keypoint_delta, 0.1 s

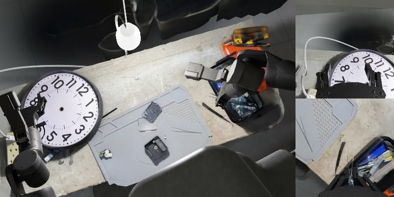R 218 1159 255, -7 100 2, 34 0 94, 9. L -347 1091 227, -28 60 75, 94 0 35, 72. Camera 1243, 0 98 21, 100 0 0

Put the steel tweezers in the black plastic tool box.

R519502512503500512504500495
